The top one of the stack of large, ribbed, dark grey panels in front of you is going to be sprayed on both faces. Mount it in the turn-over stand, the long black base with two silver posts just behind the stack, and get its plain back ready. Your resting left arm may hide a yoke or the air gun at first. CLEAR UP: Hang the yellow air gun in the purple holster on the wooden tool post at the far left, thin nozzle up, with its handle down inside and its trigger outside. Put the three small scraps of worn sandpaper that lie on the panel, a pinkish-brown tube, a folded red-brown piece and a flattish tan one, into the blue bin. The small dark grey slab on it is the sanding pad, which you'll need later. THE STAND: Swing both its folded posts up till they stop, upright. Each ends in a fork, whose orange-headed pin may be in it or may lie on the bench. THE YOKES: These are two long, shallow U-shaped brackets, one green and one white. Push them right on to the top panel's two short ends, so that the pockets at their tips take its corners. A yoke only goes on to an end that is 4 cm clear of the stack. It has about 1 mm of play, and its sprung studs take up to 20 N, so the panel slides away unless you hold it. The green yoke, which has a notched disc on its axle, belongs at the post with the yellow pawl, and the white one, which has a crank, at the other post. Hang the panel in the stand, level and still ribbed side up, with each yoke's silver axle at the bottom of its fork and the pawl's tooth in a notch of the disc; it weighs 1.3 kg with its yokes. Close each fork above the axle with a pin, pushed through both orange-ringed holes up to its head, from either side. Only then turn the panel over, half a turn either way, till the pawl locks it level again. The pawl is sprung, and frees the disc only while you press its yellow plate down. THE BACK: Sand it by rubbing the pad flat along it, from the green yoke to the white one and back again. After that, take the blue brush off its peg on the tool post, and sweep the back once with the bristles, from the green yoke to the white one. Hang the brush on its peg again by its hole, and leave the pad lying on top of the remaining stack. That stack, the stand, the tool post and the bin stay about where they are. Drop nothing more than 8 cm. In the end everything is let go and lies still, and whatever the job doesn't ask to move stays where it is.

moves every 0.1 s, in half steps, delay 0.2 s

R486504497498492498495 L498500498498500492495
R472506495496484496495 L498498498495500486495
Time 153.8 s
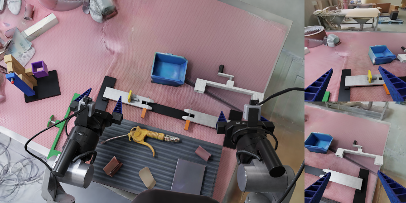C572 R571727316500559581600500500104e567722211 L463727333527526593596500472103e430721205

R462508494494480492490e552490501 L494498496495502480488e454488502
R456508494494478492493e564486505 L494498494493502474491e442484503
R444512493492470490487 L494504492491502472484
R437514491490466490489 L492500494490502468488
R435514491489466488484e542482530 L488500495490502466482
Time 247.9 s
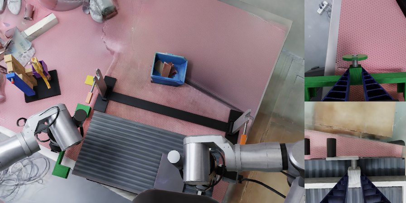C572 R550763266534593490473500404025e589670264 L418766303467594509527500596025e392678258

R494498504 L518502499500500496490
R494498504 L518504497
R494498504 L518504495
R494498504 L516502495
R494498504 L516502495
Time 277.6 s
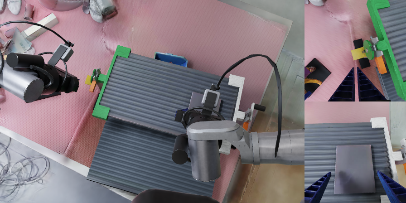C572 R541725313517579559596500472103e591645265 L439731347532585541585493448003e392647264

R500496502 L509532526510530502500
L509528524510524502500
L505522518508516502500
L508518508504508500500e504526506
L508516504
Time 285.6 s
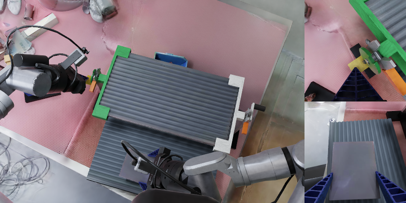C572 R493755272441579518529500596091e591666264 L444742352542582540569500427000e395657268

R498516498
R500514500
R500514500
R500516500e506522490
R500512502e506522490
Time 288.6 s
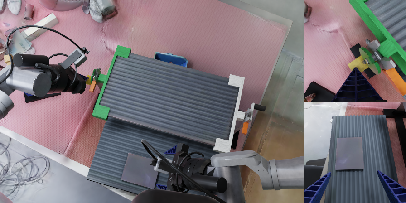C572 R512741272441579516526500597103e607651251 L444742352542582540569500427000e395657268

R575446510502502498500
R563458515502502498500
R561464513502500496500
R541476512
R541480518504504498490e512498461
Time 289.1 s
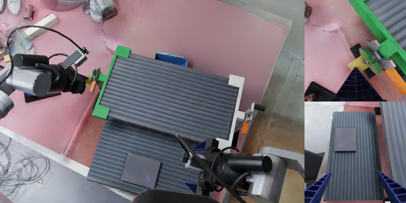C572 R533728273444581516525499597103e618637230 L444742352542582540569500427000e395657268

R555476523504502496490e514496453
R565474527504504494494
R541484520
R541488524502502496487
R554486531504502494487
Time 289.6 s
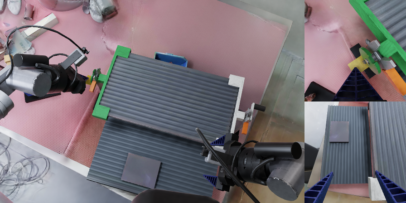C572 R544723277447582518526495596094e620635221 L444742352542582540569500427000e395657268

R564482541506504492493
R539488526504502496500
R540492530506504496484
R552496538506504492484
R560494545506504490491
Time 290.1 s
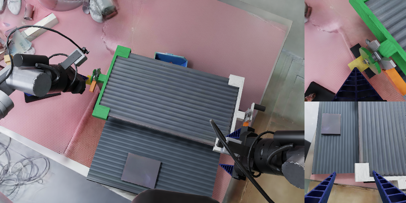C572 R557721285452585522526490596071e620634218 L444742352542582540569500427000e395657268

R538494530504502494500
R536496532504502494483
R546498542506502492483
R556498549508502490490
R536498532504502494500
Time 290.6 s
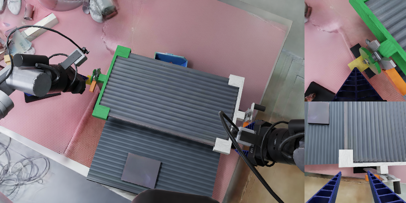C572 R569721293458587526527485595051e620634218 L444742352542582540569500427000e395657268

R536498532504502494495
R548498540506502492495
R558498547506504490500
R536500530504502494500e502514510
R536500530504502494500e502518510
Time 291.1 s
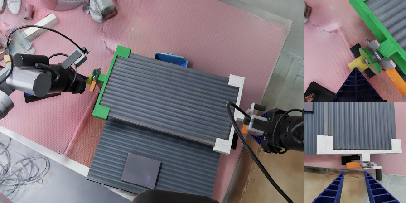C572 R581720303466589530527479594045e620635221 L444742352542582540569500427000e395657268

R548502540506502492500
R556502547508504492500
R535502528504504496500
R522520531502502496500
R518536539502500494500
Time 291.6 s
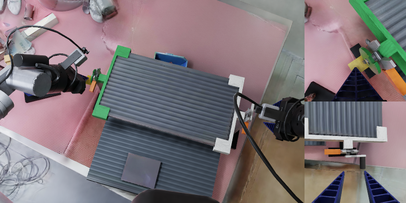C572 R592720311472589535527473592045e620638225 L444742352542582540569500427000e395657268

R513530527
R503528518
R495534516
R493534512e499528514
R498518506e502522504
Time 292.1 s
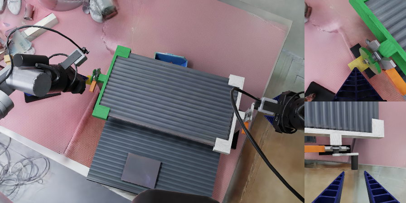C572 R593728318474590535526471592045e619641231 L444742352542582540569500427000e395657268

R494514506
R494516508
R494516506
R498514504
R498512504
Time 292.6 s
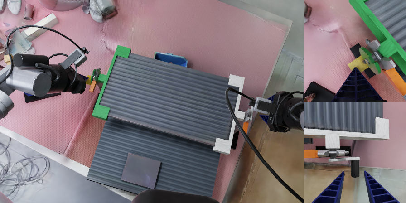C572 R592733319474590535526471592045e618645233 L444742352542582540569500427000e395657268

R496512504
R496512506
R496512504
R498508504e502516500
R500506502500502500460e502514498
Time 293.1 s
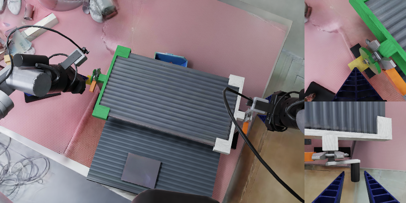C572 R591736321474590535526471592045e618647235 L444742352542582540569500427000e395657268

R498502502500502500460
R498500500500500500470
R498500500500500502482
R498500500500500502482
R498500500500500500482
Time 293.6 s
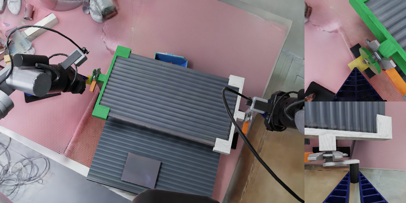C572 R592736321475590536526471592019e618648235 L444742352542582540569500427000e395657268

hold
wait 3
L500502500
L500506500
L498514500
L498516500
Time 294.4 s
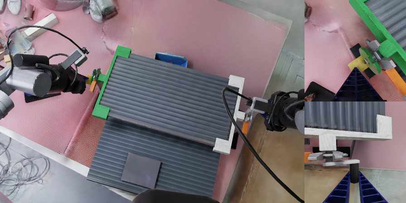C572 R592736321475590536526471592019e618648235 L445743352542582540569500427000e395657269

L498514500
L500512500
L500514500
L498518498
L498518496
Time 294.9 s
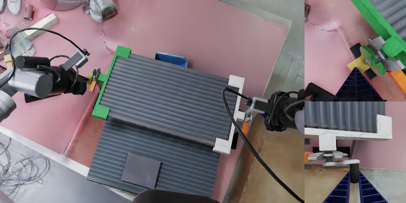C572 R592736321475590536526471592019e618648235 L445746352542581540569501427000e396659269

L498510496
L498506498
L498506498
L498504496
L498504496
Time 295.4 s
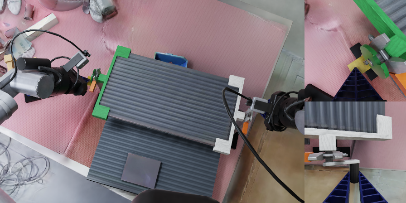C572 R592736321475590536526471592019e618648234 L445747352542581540569501427000e396660269

L498504496
L498504496
L498504496
L498504496
L498504496
L498504496
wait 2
R500496500
R500492498
R500480496
R500472494
R497470488
R497470484
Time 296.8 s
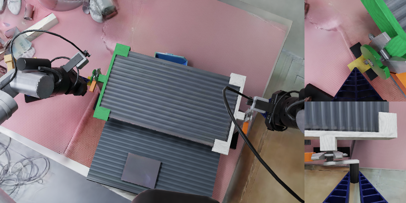C572 R592733320475590536527471592019e618647233 L444748352542581540569501427000e396660269

R495472480
R495476478
R493480474 L500498498
R493482470 L500496498
R492488468e509496472 L500486500
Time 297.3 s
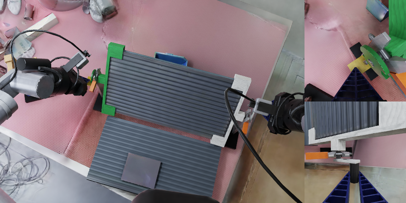C572 R590726315475590536527471592019e620643228 L444748352542581540569501427000e396660269

R492492468e509498472 L500478502
R493498470 L502472504
R493502470 L504466506
R493508472 L504474508
R493512472 L504486508
